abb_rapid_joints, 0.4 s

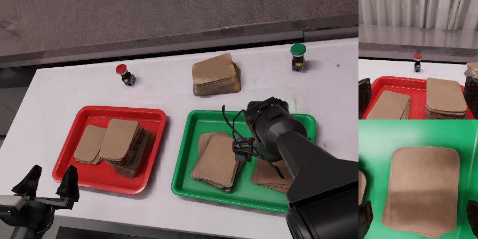R joints 23 97 -52 -4 43 28, 280 -178 53, 12 1 -99, -2 -100 -1, 100. L joints -1 -1 2 2 7 -6, 179 290 193, 100 1 -8, 2 -100 4, 100. Camera 10 -212 716, 46 34 -82, 14 -94 -31
T_ROB_R: MoveAbsJ [22.8,96.9,-51.6,-4.1,42.9,28.5], vmax, fine, tool0;
T_ROB_R: g_MoveTo 99.8;
T_ROB_L: MoveAbsJ [-0.7,-1.1,2.1,2.0,6.8,-6.4], vmax, fine, tool0;
T_ROB_L: g_MoveTo 99.8;

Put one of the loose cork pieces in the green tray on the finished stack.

T_ROB_R: MoveAbsJ [23.4,97.2,-54.7,-4.1,48.1,29.3], vmax, fine, tool0;
